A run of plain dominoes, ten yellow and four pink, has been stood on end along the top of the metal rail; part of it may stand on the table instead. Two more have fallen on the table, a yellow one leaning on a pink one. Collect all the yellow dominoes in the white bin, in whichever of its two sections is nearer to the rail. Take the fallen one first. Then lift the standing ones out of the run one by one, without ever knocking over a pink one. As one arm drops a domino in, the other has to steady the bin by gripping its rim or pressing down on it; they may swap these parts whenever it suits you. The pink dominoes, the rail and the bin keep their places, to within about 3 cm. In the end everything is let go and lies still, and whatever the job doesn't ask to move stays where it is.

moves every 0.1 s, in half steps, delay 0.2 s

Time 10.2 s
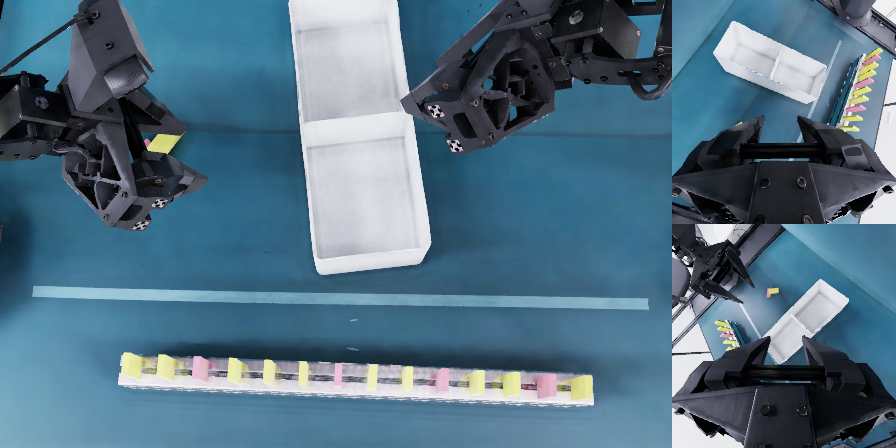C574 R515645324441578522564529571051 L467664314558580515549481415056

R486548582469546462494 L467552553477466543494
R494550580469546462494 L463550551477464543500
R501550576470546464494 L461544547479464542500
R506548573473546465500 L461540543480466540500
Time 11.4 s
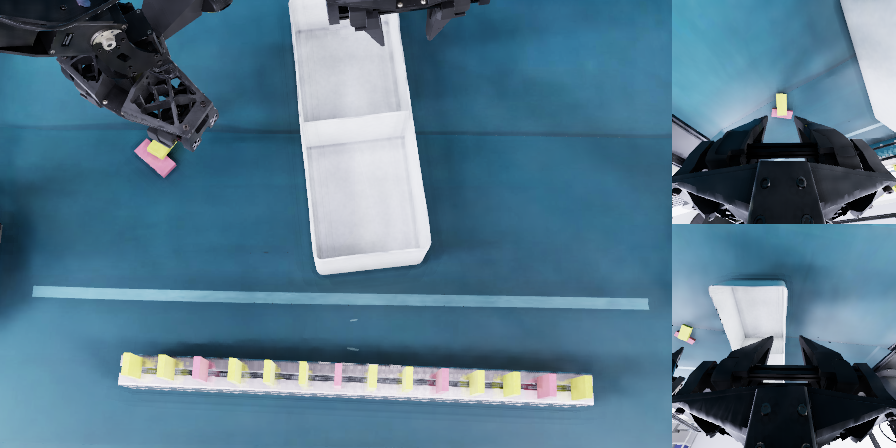C574 R517674350505600500599496512042 L451686329498600499586501449045

R496470509504502507500 L502488508
R495470507504502507500 L502490508
R496470506503502505500 L502490508
R496474506503502505500 L503490505
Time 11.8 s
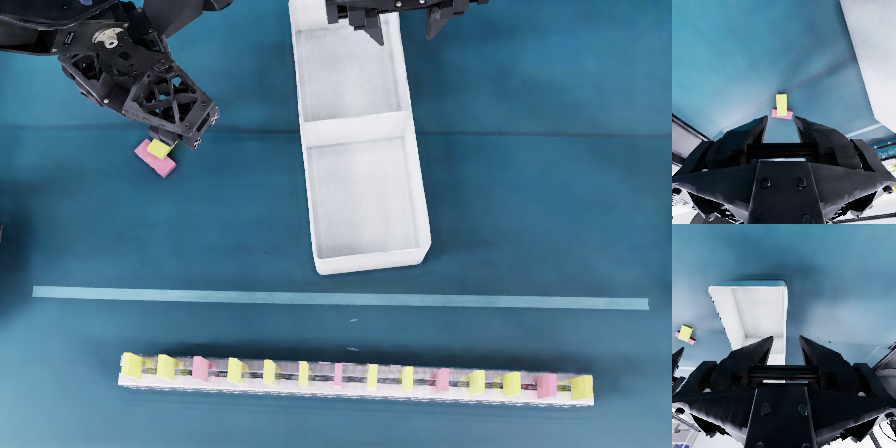C574 R517674350504600500599496512042 L451686330498600499586501449045

R499482503 L503492501
R498490501 L501494502
R500496500
hold
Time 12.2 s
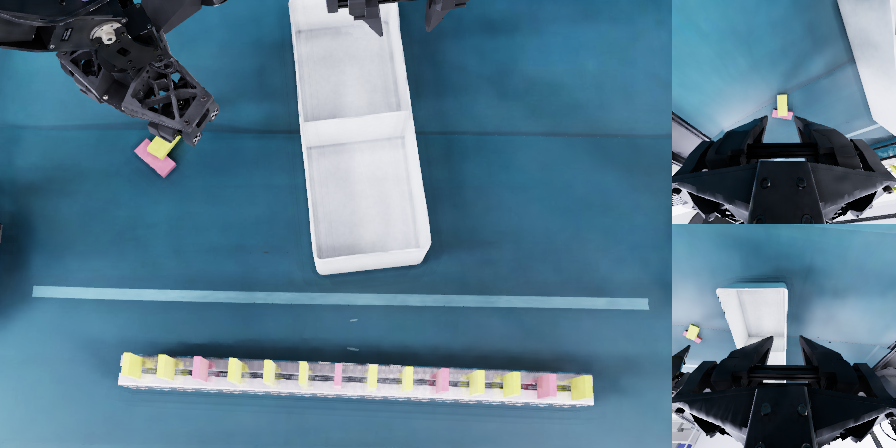C574 R516671351502600501599498511042 L452685330499600500586501450045

hold
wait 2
R498522505500500500485 L504520503500498500500
R497546511500500500485 L507538505
R499570512499500498488 L506558504500496500495
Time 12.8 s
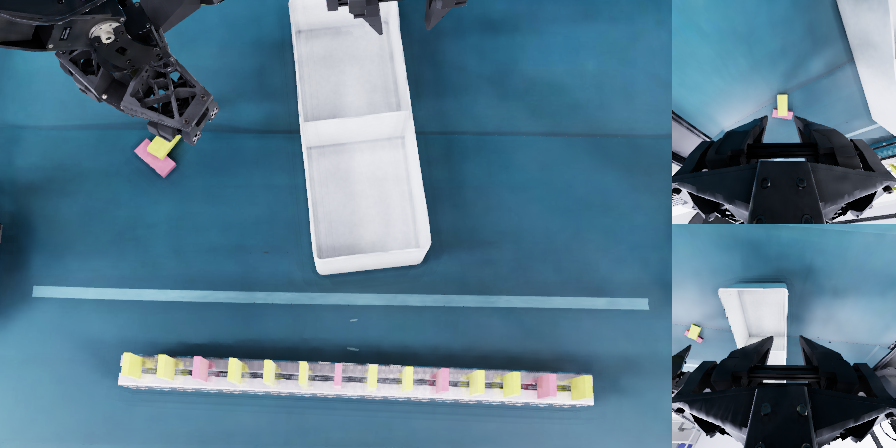C574 R516670351501600501599499511036 L452685331500600500587500450045

R505592506497500495495 L500570500499496503495
R509584500497500495500 L495562498
R509570495497498495500 L491550496
R511550495496498493488 L490532494
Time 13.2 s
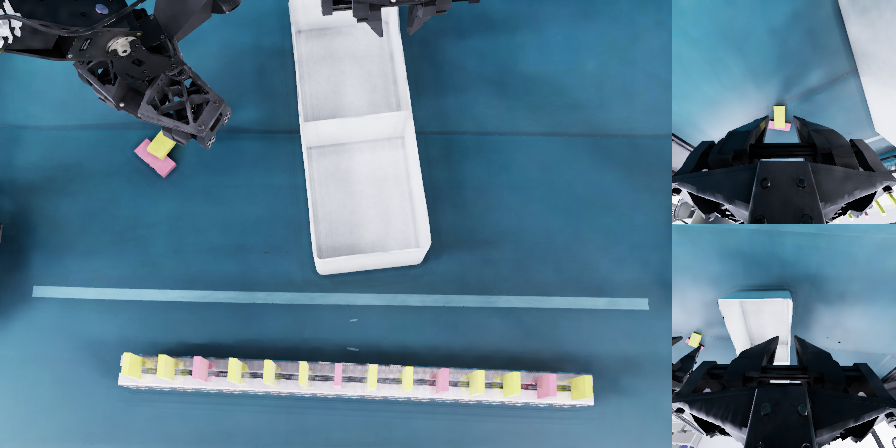C574 R515679354499600503600501510024 L454694332501600501587500451040

R512536494496498493488 L490520494
R512530494496498493493 L489514492
R510528493496498493500 L487512493
R512528492496498493500 L487512493
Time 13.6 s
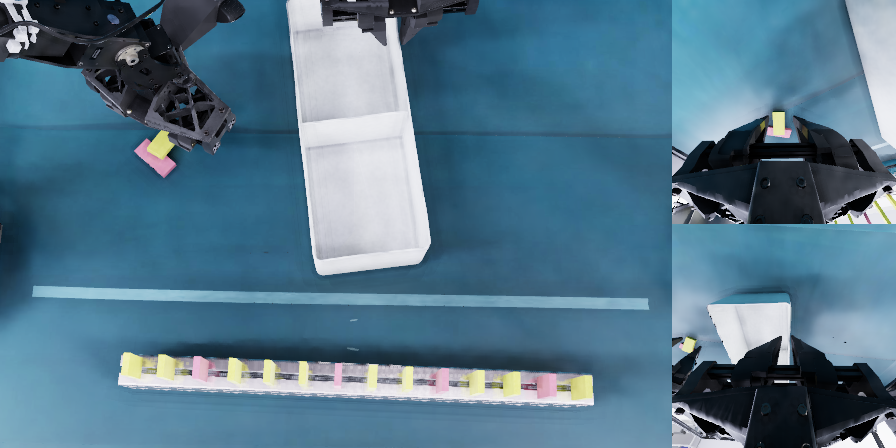C574 R515682354499600503600501510012 L454696332501600502587500452040

R510526493496498493500 L491508496
R508518494498498496488 L496506497
R505512497498498496488 L496504497
R504506498 L496502497
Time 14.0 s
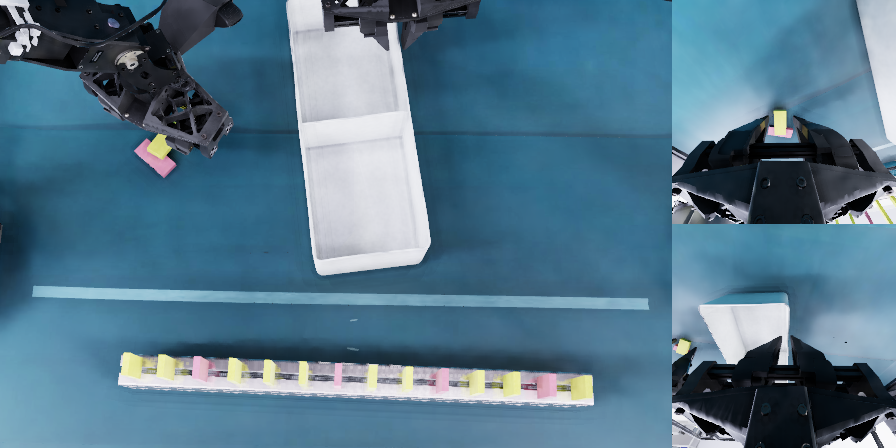C574 R516685353501600502600499510003 L453697331500600501587501452040

R504506498
R502506499
R502506499
R502506499
R502506499
R502506499
R502506499
R502506499
R502506499
R502506499
R502506499
R502506499
R502506499 L501498502
R502506499 L501498502500498500460
R502504499 L499498503500498500460
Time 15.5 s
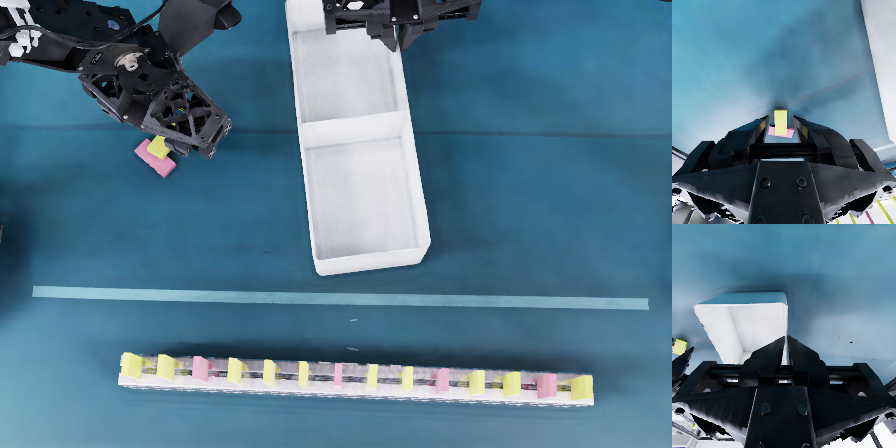C574 R516685353501600502599499510002 L453698331499600500588501452040

R502506499 L501498502500500500475
R502506499 L501498502500500500482
R502504499 L501498502499500498482
R502506499 L502498504499500498482
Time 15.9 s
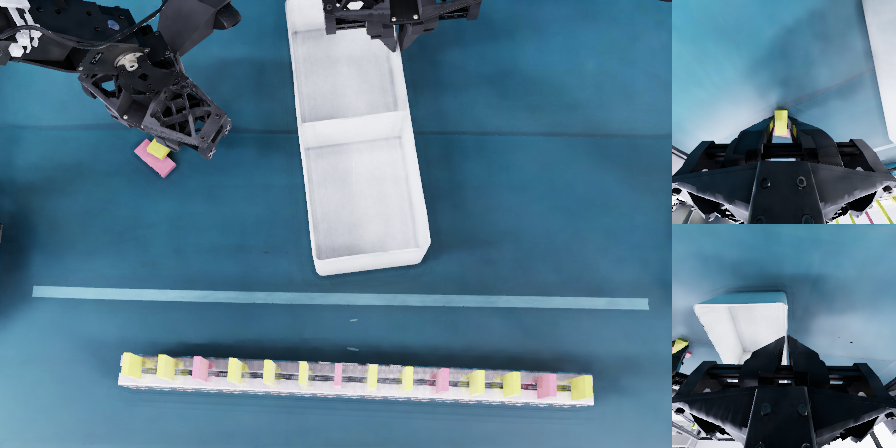C574 R516685353501600502599499511002 L453698331499600500588501452019

R502506499 L501474502500506500490
R502506499 L501446502502510499490
R502506499 L511404499502520499490
R502506499 L521374493501528497490
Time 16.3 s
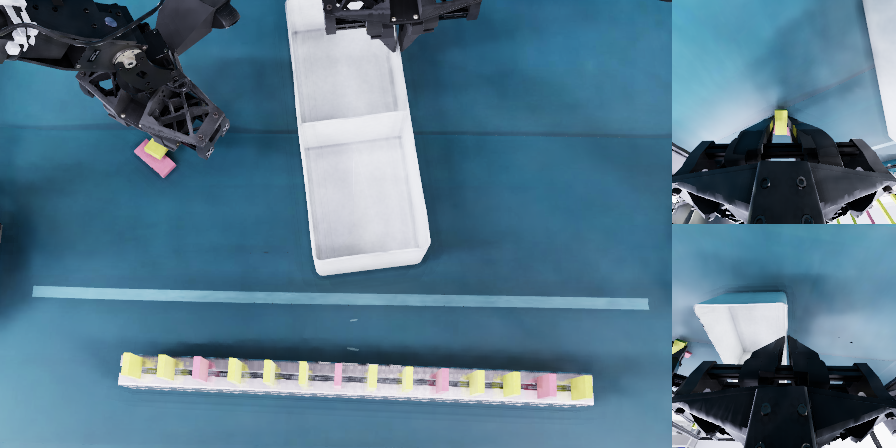C574 R516685353501600502599499511002 L452694331498600499587501450019

R502506499 L548384471501544497490
R502506499 L575406448501556497490
R502504499 L601440425501564497490
R502506499 L617458413501566497490
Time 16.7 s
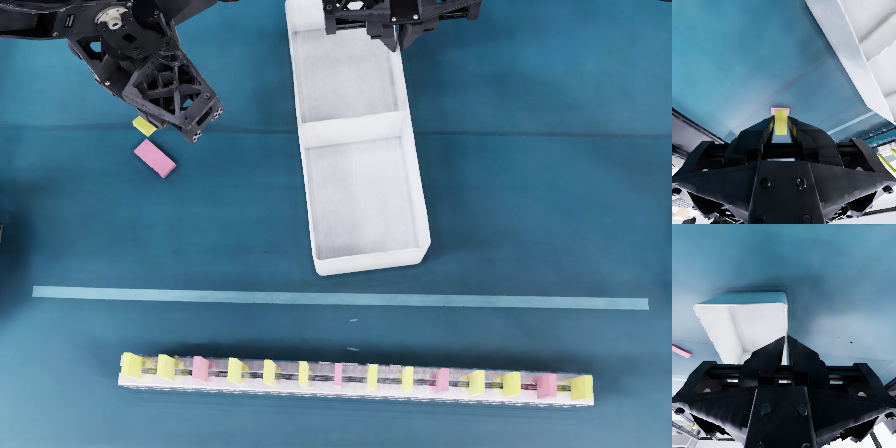C574 R516685353501600502599499511002 L458676327499600500573501432019

R502506499 L629478418500566500490
R502504499 L635484426500564500490
R501506497 L643490449500544500490
R501506497 L649492466500526500490
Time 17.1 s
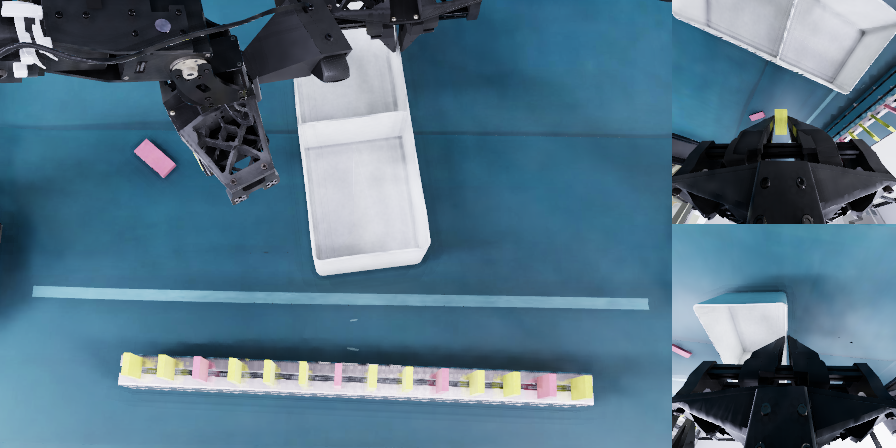C574 R516685353501600502599499511002 L479670313499600500541500409019

R502506499 L639512482502516499490
R502506499 L626530491501514497490
R502506499 L585562495501510497490
R502506499 L548582493501506497490
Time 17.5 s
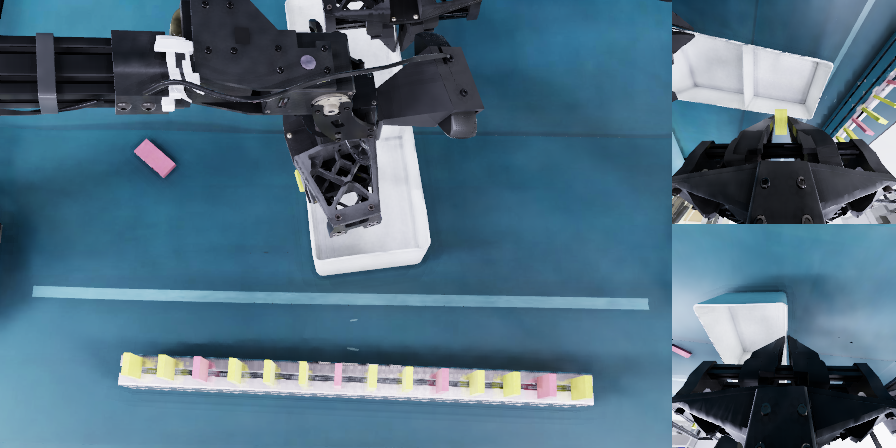C574 R516685353501600502599499511002 L504674310498600500529501404019

R502504499 L524588494
R502506499 L513584495
R502506499 L506564495
R502506499 L504546494
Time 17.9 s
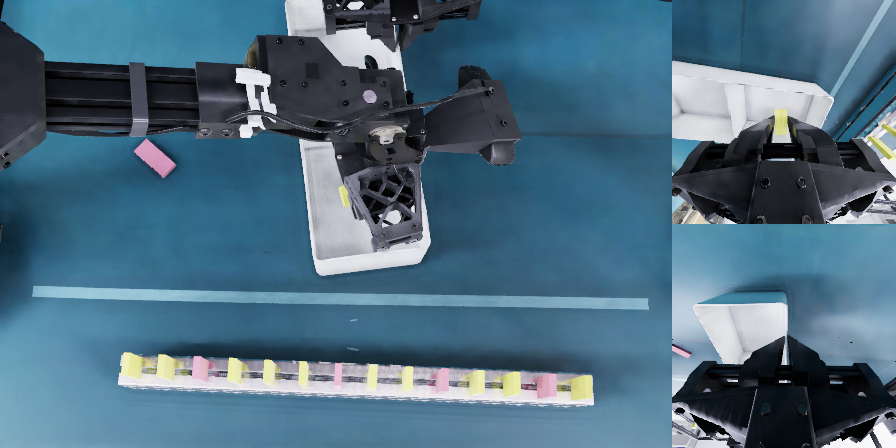C574 R516685353501600502599499511002 L508687310499600501528501404019

R502506499 L504524494
R502506499 L501510493
R502504499 L504500494
R502506499 L504500494
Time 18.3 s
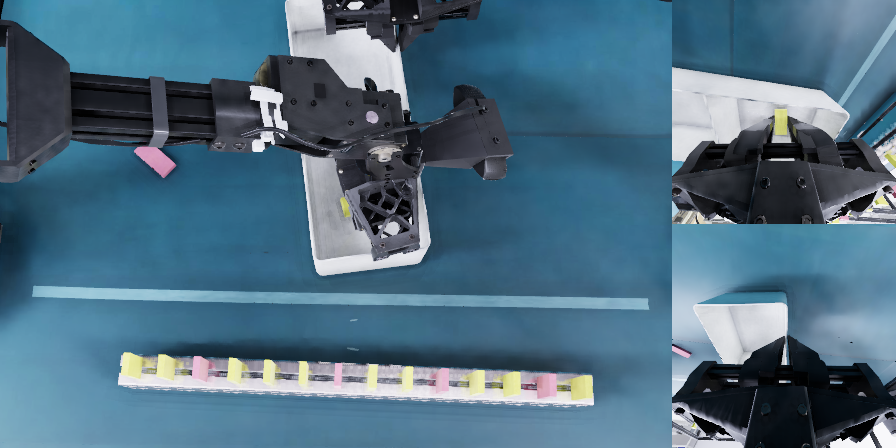C574 R516685353501600502599499511002 L508693310499600501528501404019

R501506497 L504500494
R502506499 L504498494
R502504499 L504498494
R502506499 L503498496
R502504499
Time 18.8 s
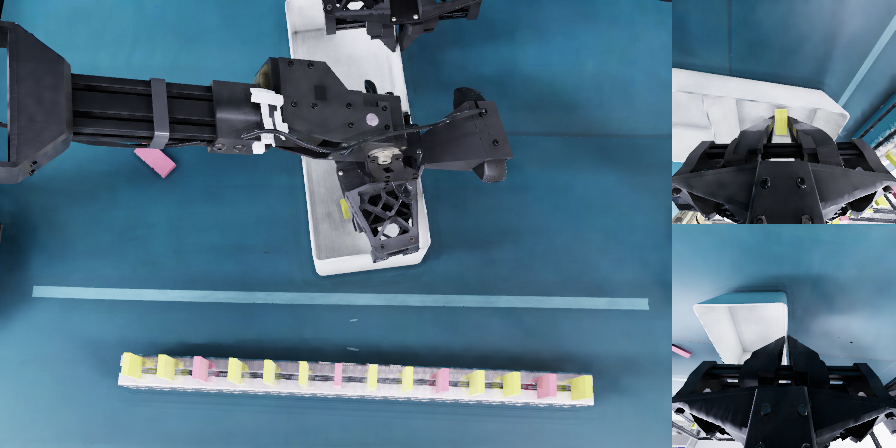C574 R516685353501600502599499511002 L508693309499600501527501404019

R502504499
R502506499
R502506499
R502504499 L500496500500500500515
R502504499 L500494500500500500515
R501504497 L502468499499502498512
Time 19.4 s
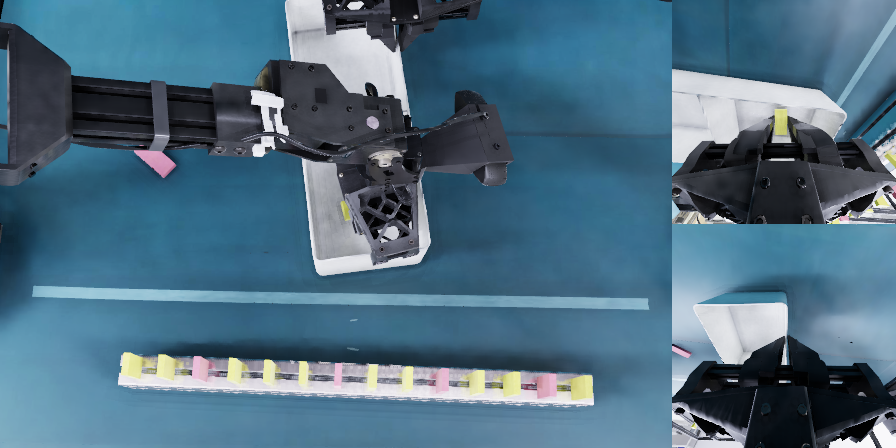C574 R516685353501600502599499511002 L508693309499600501527501404025

R502506499 L503442501
R502506499 L501392497501504493500
R502504499 L500352496501504488500
R502504499 L467356467501510484500
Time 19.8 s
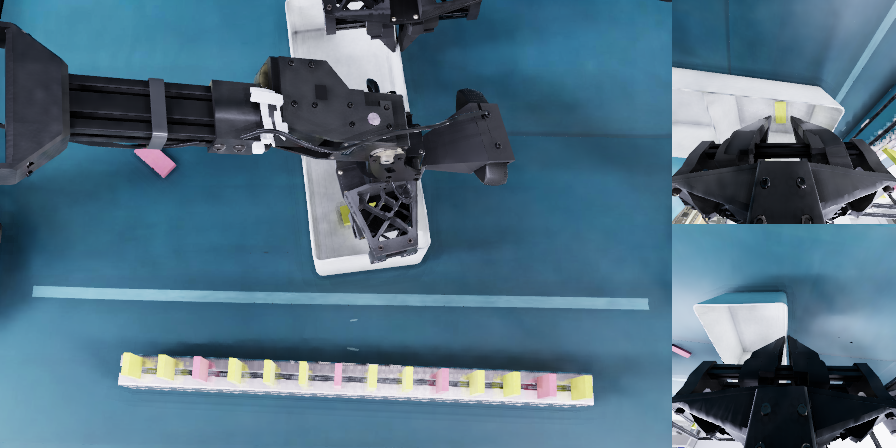C574 R516685353501600502599499511002 L507688309498600501525501403032

R502506499 L434380442502514481500
R502506499 L403424417502516481505
R502506499 L387458403502516481505
R502506499 L378478403501516484505
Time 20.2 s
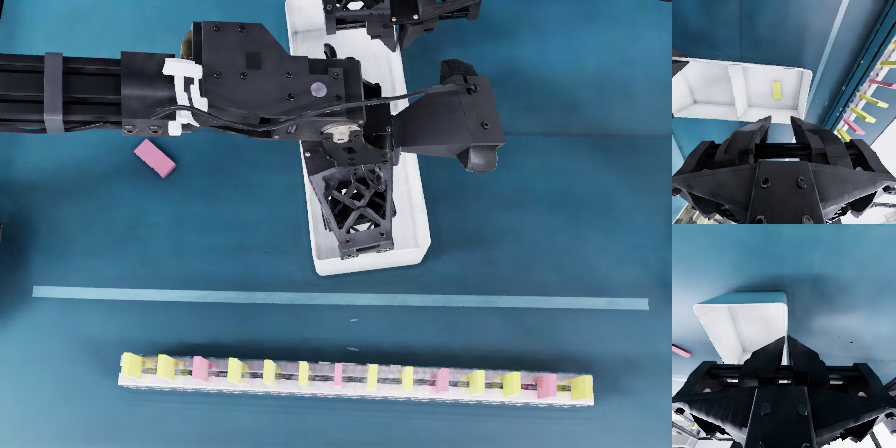C574 R516685353501600502599499511002 L498666301508600501518500402034

R502506499 L377484406501514484500
R502506499 L375486407502514486500
R502504499 L377490406503516485500
R502506499 L385492413502516486505
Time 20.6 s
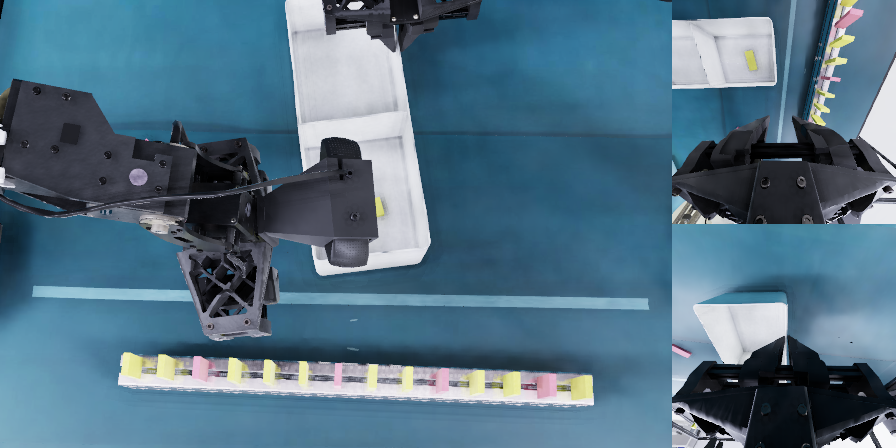C574 R516685353501600502599499511002 L478662283519598501508499400038

R502506499 L396494421503514487505
R502504499 L418498441503510492500
R501506497 L434504455504510494500
R502506499 L459508476504504498500
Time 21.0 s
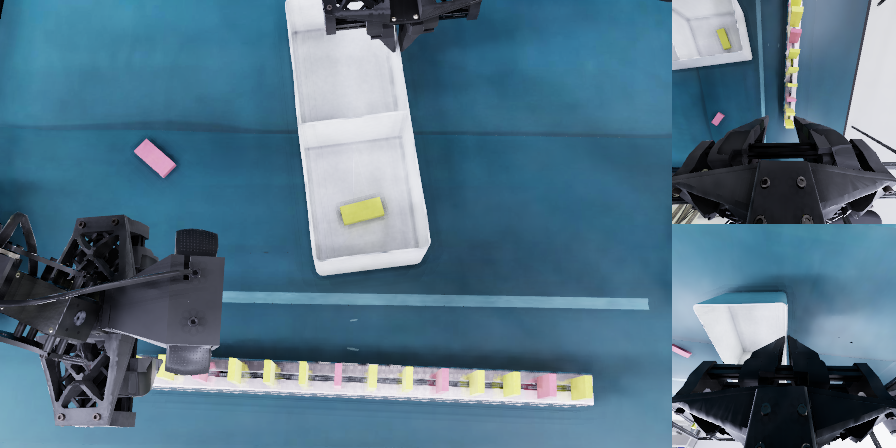C574 R516685353501600502599499511002 L459658267528596499499499400042

R502506499 L474510489
R502506499 L487512497
R502504499 L495512503
R502506499 L496512505
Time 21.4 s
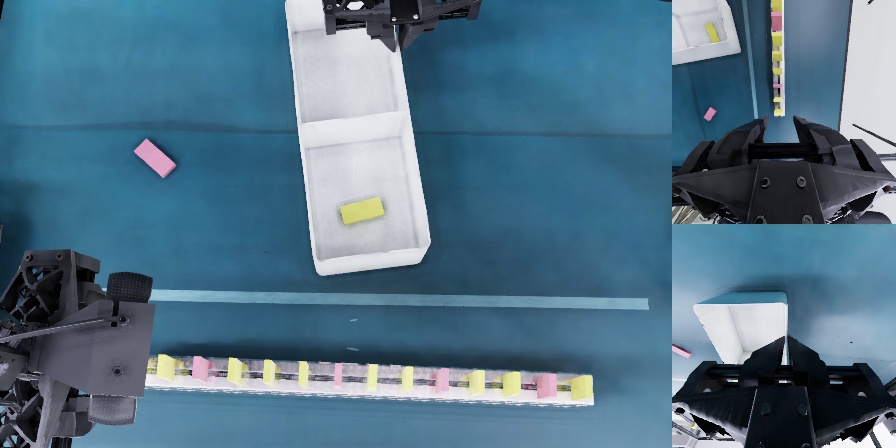C574 R516685353501600502599499511002 L454658264531595498496499400042

R501504497 L497512504
R501506497 L497512504
R502506499 L496512502
R502504499 L497510504
R502506499 L499508503
R502504499 L500506500
